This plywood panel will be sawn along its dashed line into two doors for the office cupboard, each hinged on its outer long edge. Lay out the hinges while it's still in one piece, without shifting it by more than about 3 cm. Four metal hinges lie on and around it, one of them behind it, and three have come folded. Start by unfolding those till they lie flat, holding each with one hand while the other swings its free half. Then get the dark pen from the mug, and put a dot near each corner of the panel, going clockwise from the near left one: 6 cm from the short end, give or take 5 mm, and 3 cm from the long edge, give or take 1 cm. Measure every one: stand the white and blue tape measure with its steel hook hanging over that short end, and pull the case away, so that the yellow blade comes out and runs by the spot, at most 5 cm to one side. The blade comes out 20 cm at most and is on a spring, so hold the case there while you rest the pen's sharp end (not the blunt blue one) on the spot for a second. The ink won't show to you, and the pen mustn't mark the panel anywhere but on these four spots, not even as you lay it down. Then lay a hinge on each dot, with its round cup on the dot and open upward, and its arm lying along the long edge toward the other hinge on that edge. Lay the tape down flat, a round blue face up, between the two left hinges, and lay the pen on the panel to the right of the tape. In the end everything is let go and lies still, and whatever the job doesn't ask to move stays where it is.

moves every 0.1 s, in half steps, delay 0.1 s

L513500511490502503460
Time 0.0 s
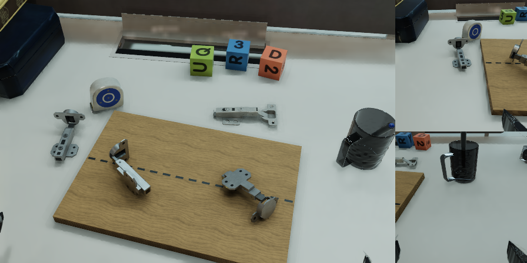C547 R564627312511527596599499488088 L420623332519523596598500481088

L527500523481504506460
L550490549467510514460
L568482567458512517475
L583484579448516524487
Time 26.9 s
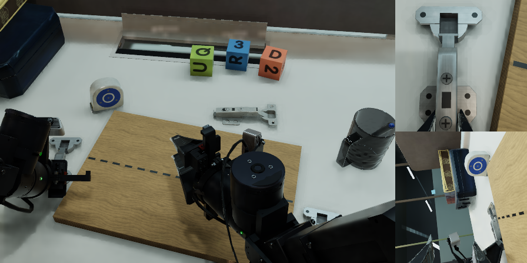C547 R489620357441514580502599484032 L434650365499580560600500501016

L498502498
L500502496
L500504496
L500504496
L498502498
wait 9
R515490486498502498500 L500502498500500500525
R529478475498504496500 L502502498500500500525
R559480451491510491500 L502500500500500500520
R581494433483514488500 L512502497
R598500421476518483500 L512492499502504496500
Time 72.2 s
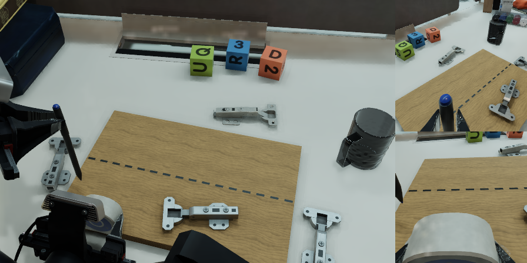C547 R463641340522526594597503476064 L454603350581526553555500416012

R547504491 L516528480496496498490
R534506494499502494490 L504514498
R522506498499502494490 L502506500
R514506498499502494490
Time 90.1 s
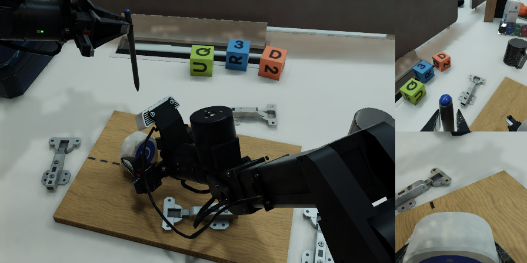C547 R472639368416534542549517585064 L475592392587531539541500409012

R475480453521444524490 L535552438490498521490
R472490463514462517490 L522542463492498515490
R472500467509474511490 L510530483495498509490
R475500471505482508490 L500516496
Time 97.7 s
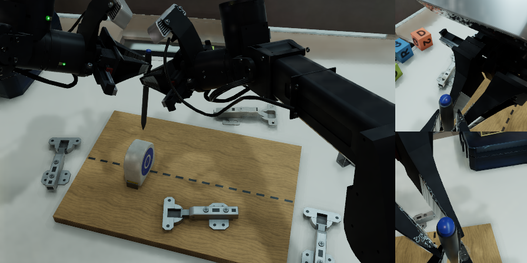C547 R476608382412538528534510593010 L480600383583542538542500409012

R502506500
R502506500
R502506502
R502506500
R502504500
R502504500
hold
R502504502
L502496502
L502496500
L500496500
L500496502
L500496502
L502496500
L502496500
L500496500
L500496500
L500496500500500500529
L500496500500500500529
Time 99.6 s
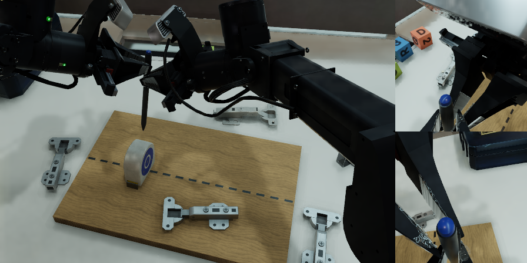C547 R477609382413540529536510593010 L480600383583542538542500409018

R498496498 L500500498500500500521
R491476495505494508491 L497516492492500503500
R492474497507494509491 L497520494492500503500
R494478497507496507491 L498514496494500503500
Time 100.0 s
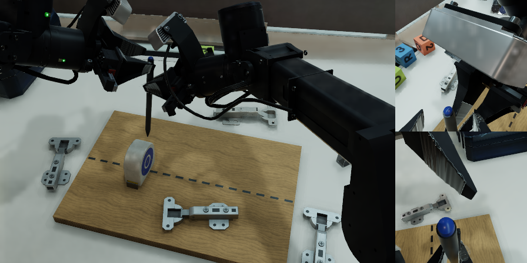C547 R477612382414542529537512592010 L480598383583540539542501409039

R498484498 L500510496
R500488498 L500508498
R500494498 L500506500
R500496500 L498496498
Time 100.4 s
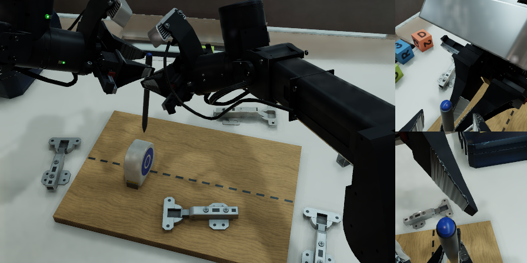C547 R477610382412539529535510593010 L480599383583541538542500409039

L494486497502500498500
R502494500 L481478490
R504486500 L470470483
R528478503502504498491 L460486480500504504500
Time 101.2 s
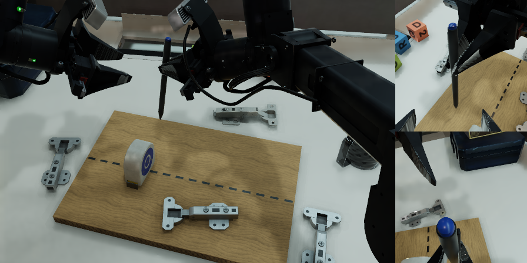C547 R490602385416540536542508590010 L471601378583550525528502404072

R628488532498524486491 L492604461489570525515
R626490532498524486491 L493602456487572511506
R626492530496522486491 L493594456488570501500
R624486528498522486491 L496564464489552493500
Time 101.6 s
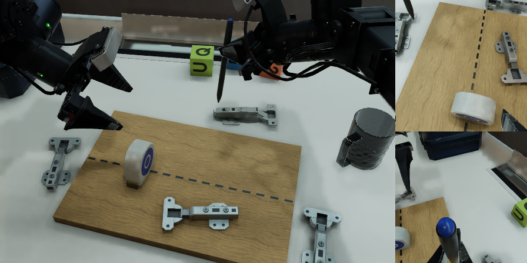C547 R515598391425545548556504583010 L470621373579560486486496401087

R618484527498520486491 L497540470491536491500
R589498518497516488491 L500510482495520492500
R562508511495512492491 L501498488497508494500
R531512507495506494491 L501494492
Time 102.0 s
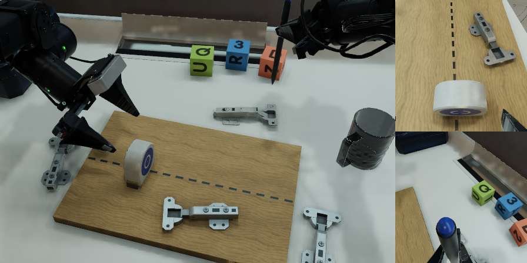C547 R534593395434548557565500576010 L469627371577557472470495405087

R509514505 L501494494
R500516502 L502490496
R500516502 L502490496
R500514502 L500490496
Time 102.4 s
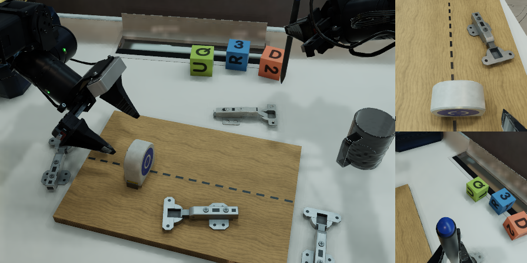C547 R535593395434549557565500576010 L469627370578557472470494405087

R502514502 L500492498
R502512502 L500496498
R500506502
hold
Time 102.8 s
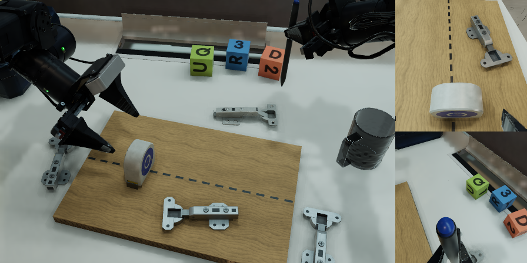C547 R535595395435550557566500575010 L469626370578556472470494405087

hold
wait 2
L508516495496502502500
L513530491492502505500
L519550486489504507500
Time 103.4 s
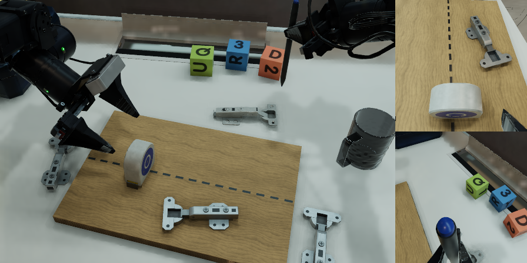C547 R535595395435550557566500575010 L470627369578556471469493405087

L524566483487504509500
L521564486491502507500
L515556490497500506500
L509542495
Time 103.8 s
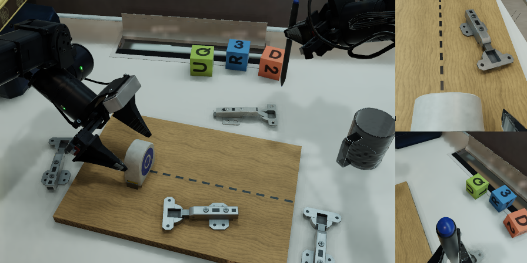C547 R535595395435550557566500575010 L474635366576556466468487406087

L506530497
L502516500
L498508502
L498504502502500504460
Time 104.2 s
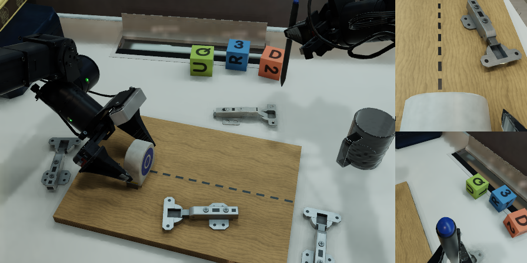C547 R535595395435550557566500575010 L476640365576556466468487406087

L498504502502500504460
L498504502502500504460
L498504500500500504460
L496504500500500502460
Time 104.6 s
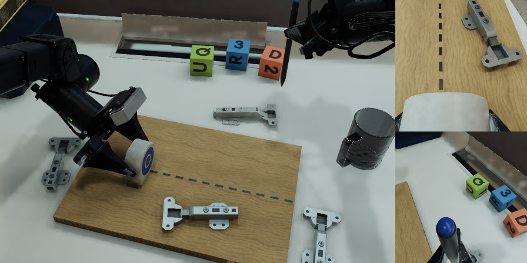C547 R535595395435550557566500575010 L476640365576556467468487406064

L496504500500500502460
L498504500
L498504500
L498504500
L498504500
L498504500
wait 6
L498488500
L498474500502502502490
L510458503503498508490
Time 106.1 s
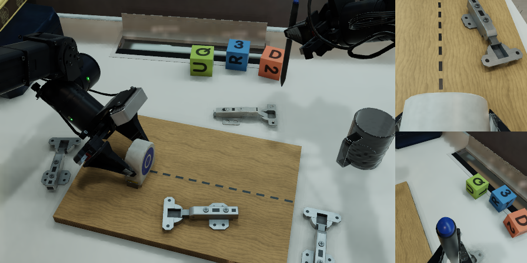C547 R535595395435550557566500575010 L475640366573559467468487406064

L527444507501494512490
L558436516505486524490
L581440519508480533490
L591448524514466537490
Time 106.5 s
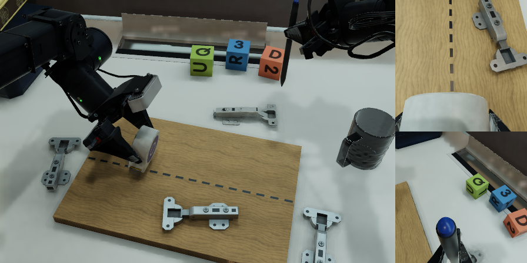C547 R535595395435550557566500575010 L480633369564572474474488404064

L591458526518456534490
L588454534525444523490
L591442540531438511490
L584450533528440501490
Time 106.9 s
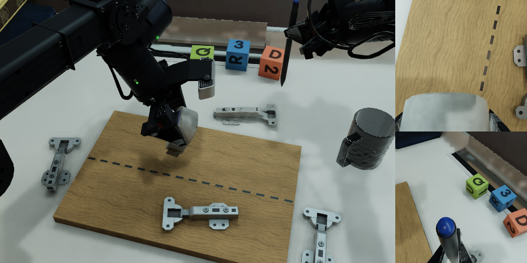C547 R535595395435550557566500575010 L496627374547588501503500400064

L577456526525444493490
L578482511521440488490
L585502501520434484490
L593512490522432477490
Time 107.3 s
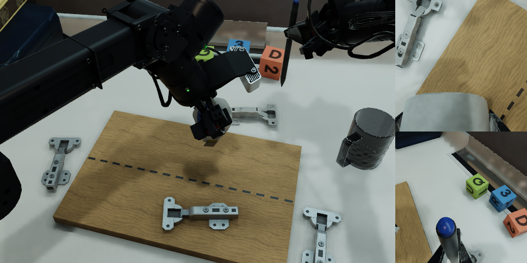C547 R535595395435550557566500575010 L508626377537588531539516409064

L595514485521434473490
L593508486524432463490
L589510488525432457490
L587518484525434451490
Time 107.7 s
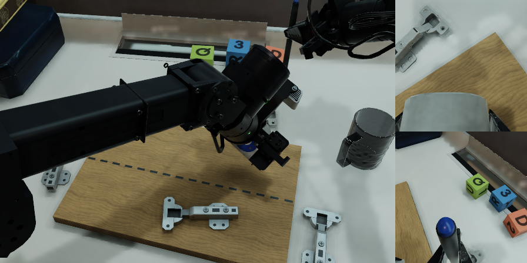C547 R535595395435550557566500575010 L524632373528577557573521435064

L585514483524438447490
R502494498 L571506488521448451490
R502486496502500500491 L558500494517460456490
R502488498 L532490502513476468490
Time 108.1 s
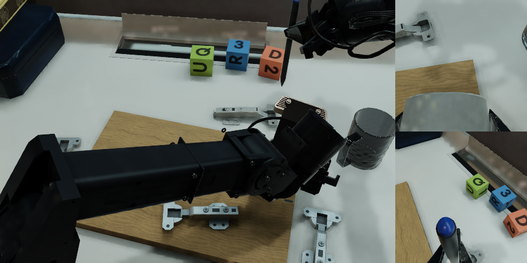C547 R535594395435550557566500575010 L538638368520561577595506470064

R500492498 L517490506506490483490
R500492498 L509490509505496489490
R502494498 L509494507503500492490
R502494498 L509500505501500494490
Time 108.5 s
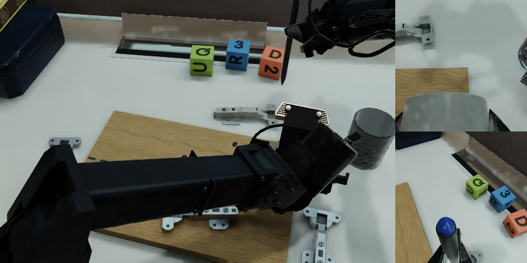C547 R535594395435550557566500575010 L538638368519558579597502475064

R502494498 L509504505501502494490
R500494498 L507504505501502494490
R500496498 L503504506501502494490
L493500507
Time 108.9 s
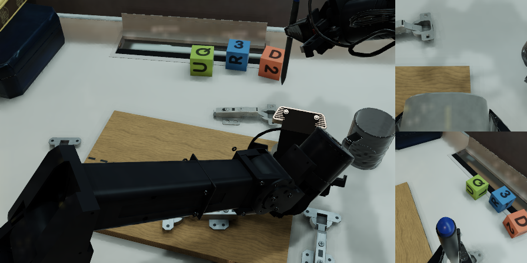C547 R535593395435550557566500575010 L538640369520557580597500476064

L487500506
L477500509
L473500511
L460500517
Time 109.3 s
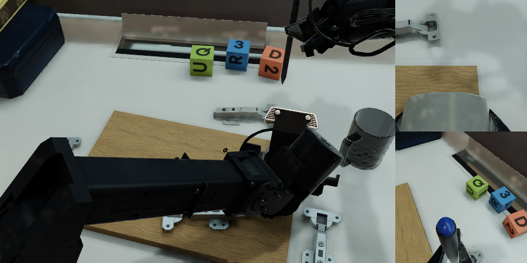C547 R535593395435550557566500575010 L535640369521556580597499476064

L446500520
R497504494502500502491 L436502525
R496508486 L436500525
R491534469 L446502522
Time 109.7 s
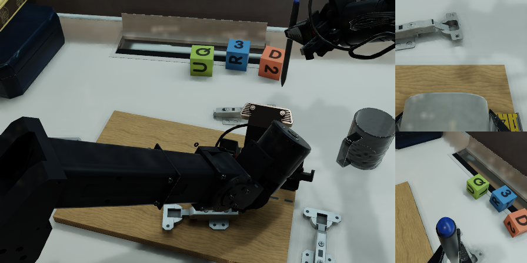C547 R535595394435550557566500575010 L524640372521557580597499475064

R483556454504500504491 L454502519
R478574446504500504491 L469502513
R478576444506500503491 L479502510
R483566460504500504491 L491502507
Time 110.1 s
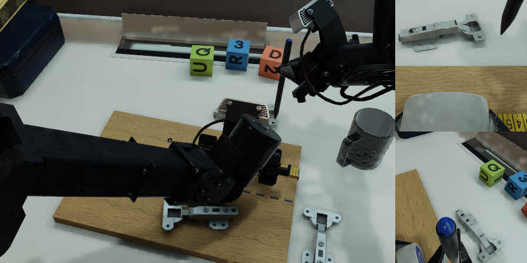C547 R532607383434549557565501576010 L518640374522556580597498475064

R489556477 L493502507
R495528494 L494502505
R498506500 L494502505
R500496504 L495502507
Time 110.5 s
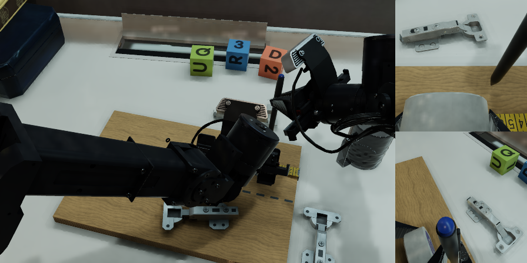C547 R530616378433547557565500576010 L518640374522556580597498475064

L495502507
L494502505
L496502502
L496502502
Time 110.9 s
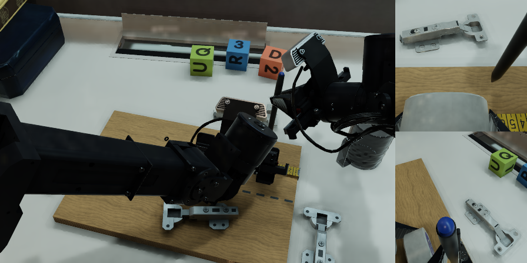C547 R530616379433547558565500576010 L518640374522557579597498474064

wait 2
R500510500
R502520500498500502491
R502518500
R500516500
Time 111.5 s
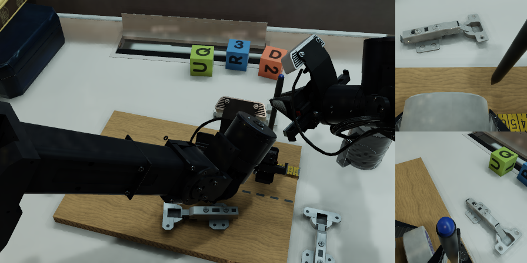C547 R530618378433547558565501576010 L517640374522557579597498474064

R498514500
R498518500500496502491
R498518498
R498514498
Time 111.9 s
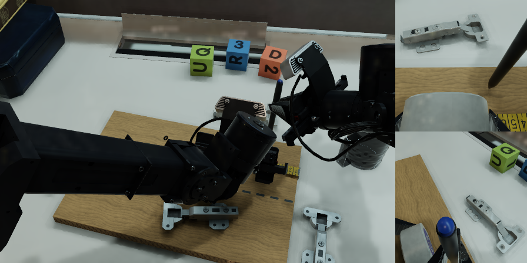C547 R530620379433547557565501576010 L517640374522557579597498474064

R498512496498498500491
R500516496
R500516496
R500516496
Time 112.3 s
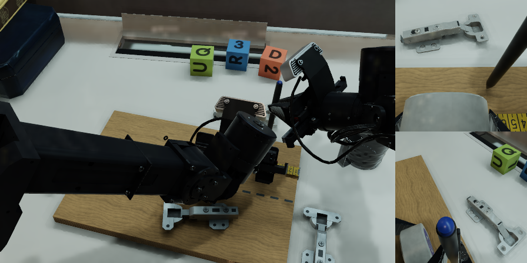C547 R529620379432546557565500576010 L517640374522557579597498474064

R500516496494500499491
R500516496494500499491
R502516496494500499491
R502514496494500499491
R502514498494502499491
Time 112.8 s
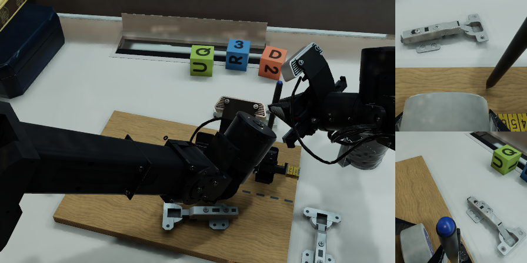C547 R529620379432545557564500577010 L517640374522557579597498474064

R502514498494502499491
R504514498
R504514498
R502514496
R502514496
R504514498
R504512498
R504512498
R504512498
R504512498
R504508498
R506506497
R506506497
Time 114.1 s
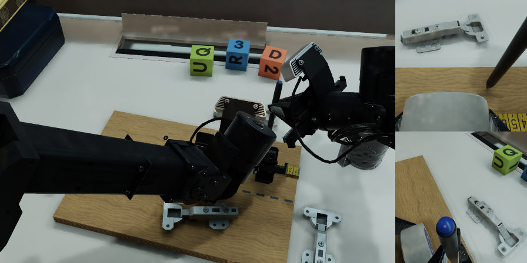C547 R529620379431546556564500577010 L517640374522557579597498474064

R504506498
R504506498
R504506498
R504506498
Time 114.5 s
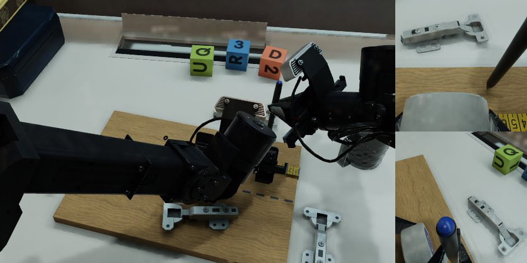C547 R529620379431546556563500577010 L517640374522557579597498474064

R504506498
R504506498
R504506498
R504504498
R504504498
R504504498
R502504498
R502504498
R502504498
R502504498
R502504500
R502504498
R504496500
R504486500
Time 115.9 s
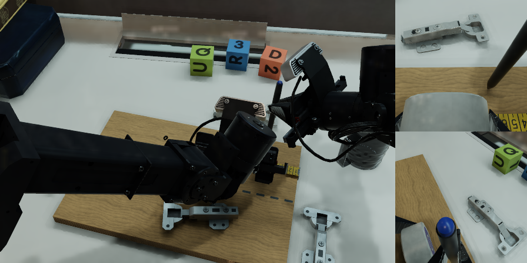C547 R530620378432547556564501577010 L517640374522557579597499474064

R504480500
R502474500
R500474502
R498474504506498501492
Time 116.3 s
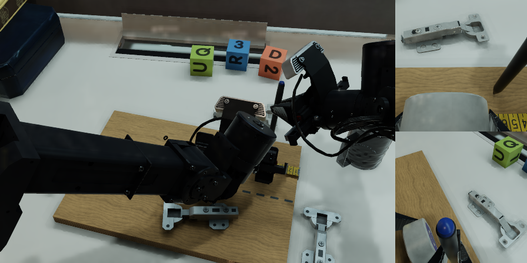C547 R530620378433550555565504576009 L517640374522557579597499474064

R497480506508498501491
R497486506510498501492
R495490507510498503492
R495488507510498501491
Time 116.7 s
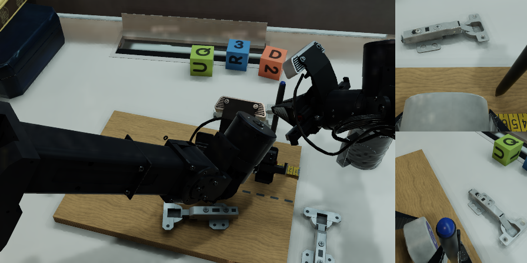C547 R531620377433550555565505576010 L517640374522557579597499474064

R497488508510498501491
R499488508510498499491
R497488508510498499491
R495488509508498499491
R497488508508498499491
R499488508508498499491
R499488508508498499491
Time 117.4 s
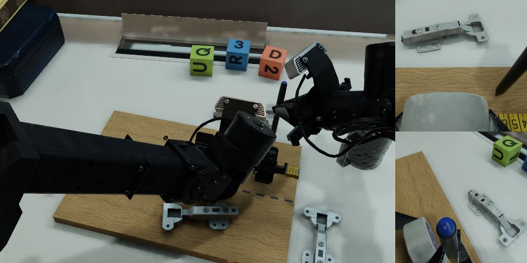C547 R531620378432549555565505576010 L517640374522557579597499474064

R499490506506498499491
R498490504
R498490502
R498492500
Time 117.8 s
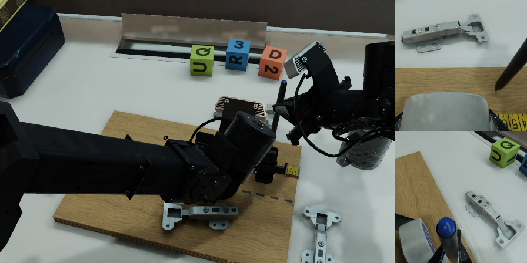C547 R532620379433549556566502575010 L517640374522557579597499474064

R496492498
R496492498
R496492498
R496494498
R498496498
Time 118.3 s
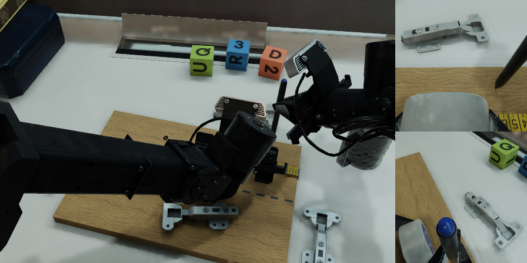C547 R531619379433548556565502576010 L517640374522557579597499474064

hold
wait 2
R500504500
R498508500
R500512498
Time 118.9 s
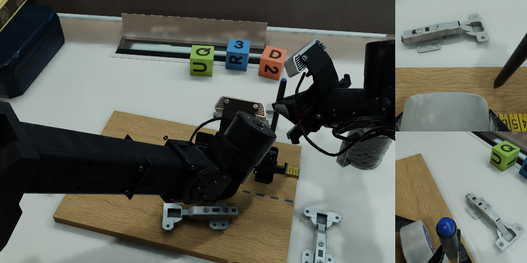C547 R531619379432548556565502576010 L517640374522557579597499474064

R502516498
R500512498
R500508500
R500510500
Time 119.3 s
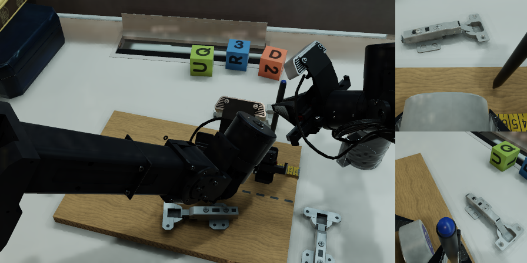C547 R531620379432547556565502576010 L517640374522557579597499474064

R500510498
R500508498
R500508498
R502508498
R502508500
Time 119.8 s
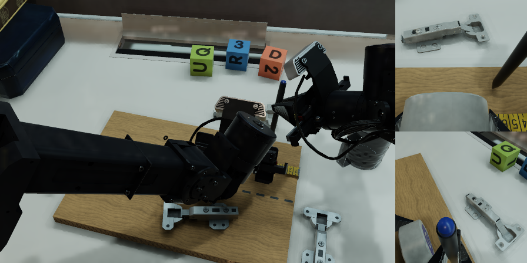C547 R531620379432547556564502576010 L517640374522557579597499474064

R500506498
R500506498
R502506500
R502506500
R502506500
R502506500
R502506500
R502506500
R502504500
R502504500
R502506500
R502504500
R500504498
R500504498
R500504498
R500504498
R500504500
R500498500
R500492500
R500470500500500502492
R500448498502498504492 L502500500
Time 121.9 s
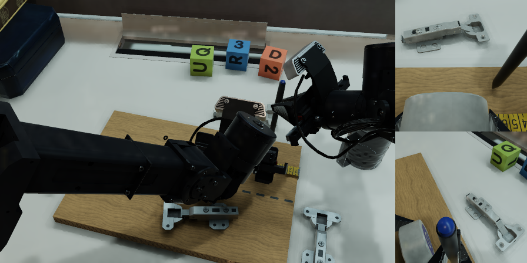C547 R531620379432548556565502576009 L517640374522557579597499474064

R511430489506494501492 L514498496
R524412481510492501492 L525496493
R556414462512486501492 L549496487
R578430445510480499492 L566496481
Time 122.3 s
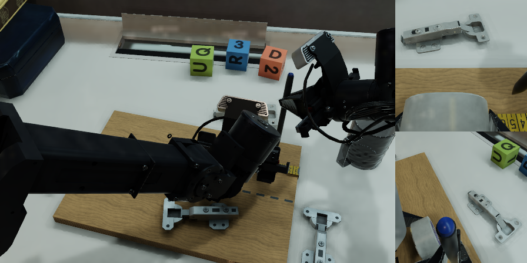C547 R536612375432551553563504577009 L519640375519557580597500476064

R589444434508476499492 L580496473
R587450432508476499492 L581496469
R560452445510478501492 L573492472
R538460462510482501492 L564490475
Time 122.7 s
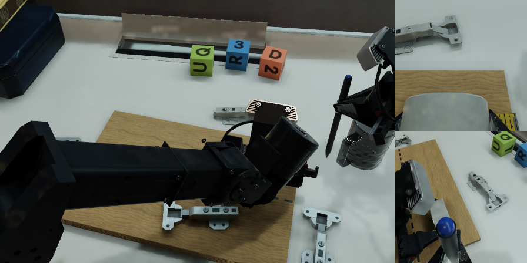C547 R555607363429554546556504582009 L531640372519557580597501477064

R512468481512488503492 L545482475
R497470494513492505492 L529474475
R492470503513494507492 L517450452503504492490
R492470505513496507492 L508424431505502489490
